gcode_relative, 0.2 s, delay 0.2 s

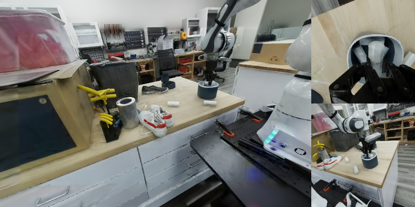R 488 -125 108, 0 -1 -100, -94 35 0, 30. Camera -99 557 407, 82 -32 -47, -41 -91 -9

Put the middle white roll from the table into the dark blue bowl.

G91 G1 X0.2 Y-0.3 Z-4.9 A0.0 B0.0 C0.0 S0.0
